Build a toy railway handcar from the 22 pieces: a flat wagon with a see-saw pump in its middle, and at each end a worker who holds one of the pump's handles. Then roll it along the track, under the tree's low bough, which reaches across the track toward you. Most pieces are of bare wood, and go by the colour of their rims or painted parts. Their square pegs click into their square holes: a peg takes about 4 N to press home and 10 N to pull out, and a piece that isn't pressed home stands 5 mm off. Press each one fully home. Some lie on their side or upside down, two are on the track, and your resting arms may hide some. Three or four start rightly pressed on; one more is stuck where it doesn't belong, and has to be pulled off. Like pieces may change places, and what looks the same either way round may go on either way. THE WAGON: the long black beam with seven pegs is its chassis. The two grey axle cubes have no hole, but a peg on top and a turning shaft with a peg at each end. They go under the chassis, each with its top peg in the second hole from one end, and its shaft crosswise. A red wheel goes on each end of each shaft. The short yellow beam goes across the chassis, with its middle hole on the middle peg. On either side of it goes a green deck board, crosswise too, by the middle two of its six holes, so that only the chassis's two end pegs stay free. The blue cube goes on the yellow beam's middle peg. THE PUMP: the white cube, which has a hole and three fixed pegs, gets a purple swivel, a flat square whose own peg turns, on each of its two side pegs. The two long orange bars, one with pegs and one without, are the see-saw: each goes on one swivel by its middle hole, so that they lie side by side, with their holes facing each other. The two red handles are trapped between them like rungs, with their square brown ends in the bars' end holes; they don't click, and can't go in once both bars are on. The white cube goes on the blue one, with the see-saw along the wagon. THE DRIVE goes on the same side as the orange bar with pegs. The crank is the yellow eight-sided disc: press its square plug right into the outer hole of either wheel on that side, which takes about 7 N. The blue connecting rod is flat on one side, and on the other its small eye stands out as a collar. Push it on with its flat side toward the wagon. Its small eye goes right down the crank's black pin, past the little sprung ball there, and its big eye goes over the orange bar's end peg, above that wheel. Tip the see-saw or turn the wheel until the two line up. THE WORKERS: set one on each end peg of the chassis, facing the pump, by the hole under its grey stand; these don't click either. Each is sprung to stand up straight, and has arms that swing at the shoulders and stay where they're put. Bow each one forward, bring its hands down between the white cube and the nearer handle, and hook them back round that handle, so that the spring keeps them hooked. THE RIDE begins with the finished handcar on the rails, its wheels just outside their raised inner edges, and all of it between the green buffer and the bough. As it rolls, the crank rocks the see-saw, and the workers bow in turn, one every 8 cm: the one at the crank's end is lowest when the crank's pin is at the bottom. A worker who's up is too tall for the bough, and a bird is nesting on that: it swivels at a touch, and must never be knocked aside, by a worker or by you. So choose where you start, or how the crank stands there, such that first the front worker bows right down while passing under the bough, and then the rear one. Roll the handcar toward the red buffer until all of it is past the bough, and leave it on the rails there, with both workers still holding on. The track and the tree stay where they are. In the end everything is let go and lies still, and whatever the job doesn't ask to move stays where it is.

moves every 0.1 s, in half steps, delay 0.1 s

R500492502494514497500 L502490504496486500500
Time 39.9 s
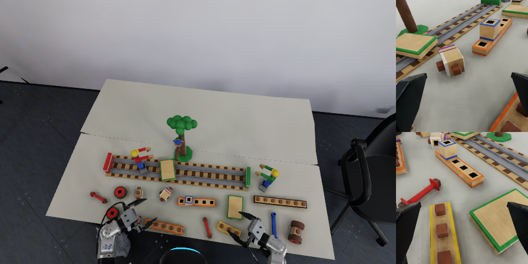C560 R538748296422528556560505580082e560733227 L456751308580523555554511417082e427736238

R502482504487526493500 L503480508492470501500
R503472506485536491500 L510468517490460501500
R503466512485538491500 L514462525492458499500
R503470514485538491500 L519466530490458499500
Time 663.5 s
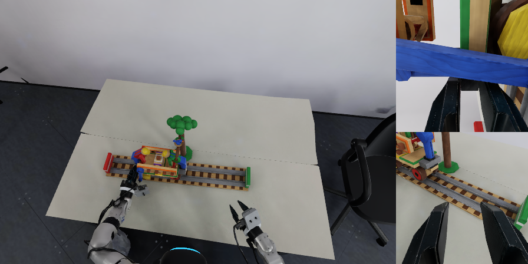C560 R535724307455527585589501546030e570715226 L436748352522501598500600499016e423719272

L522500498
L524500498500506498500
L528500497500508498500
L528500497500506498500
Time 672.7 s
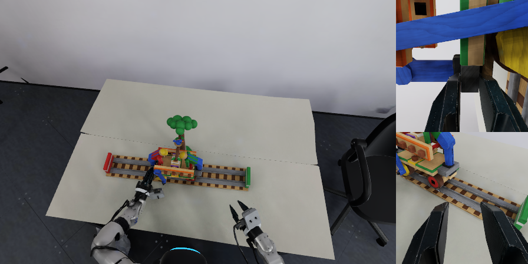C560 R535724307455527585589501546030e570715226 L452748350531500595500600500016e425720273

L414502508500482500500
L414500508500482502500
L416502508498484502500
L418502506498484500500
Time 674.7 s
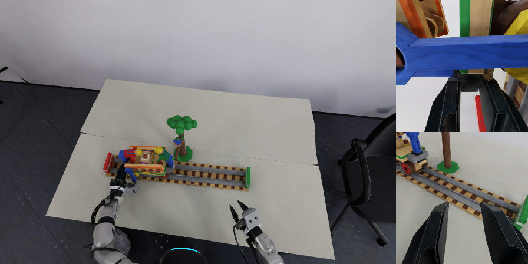C560 R535724307455527585589501546030e570715226 L422748354513500599500600500016e425721273

L483504496
L483504496
L483504496
L483504496
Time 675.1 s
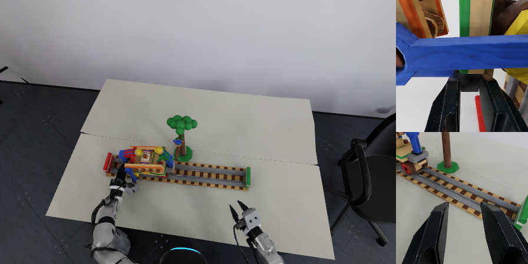C560 R535724307455527585589501546030e570715226 L422748354512500599500600500016e425721273

L482504496
L483504496
L483504496
L482504496
L478504496498492500500
L470504497498490500500
L470504497498490500500
L472504497498490500500
L480504496498492500500
L483504496498494500500
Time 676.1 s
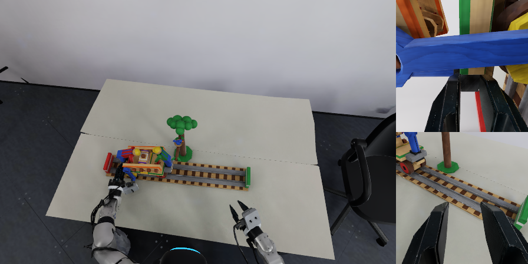C560 R535724307455527585589501546030e570715226 L420748354510500600500600500016e425721273

L485504495
L485504495
L485504495
L485504495
L485504495
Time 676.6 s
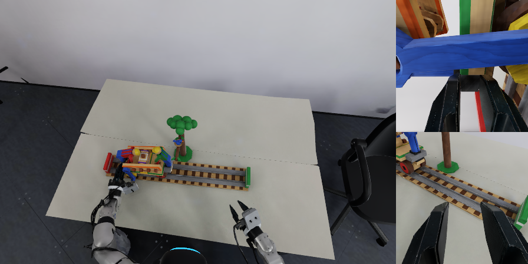C560 R535724307455527585589501546030e570715226 L420748354509500600500600500016e425721273

L487504495
L489504495
L490504497
L487504495
L489504495
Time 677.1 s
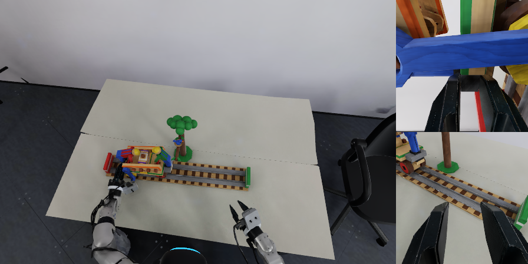C560 R535724307455527585589501546030e570715226 L420748354509500600501600500016e425721273

L490504497
L490504497
L490504497
L490504497
L490504497
L492502497498498502514
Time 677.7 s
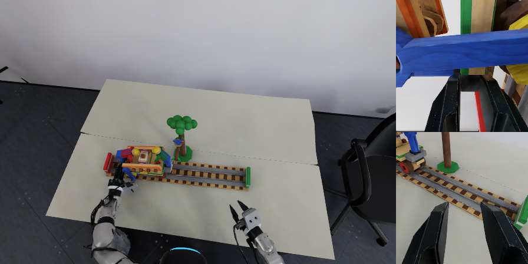C560 R535724307455527585589501546030e570715226 L420748354509500600501600500016e425721273

L496500498498498502514
L496498500500498500509
L498496500
L492496485
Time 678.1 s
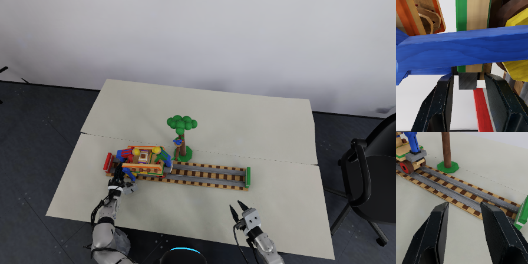C560 R535724307455527585589501546030e570715226 L420748354508502600500600498029e424721272

L493496469
L491488453
L497482446
L499474448
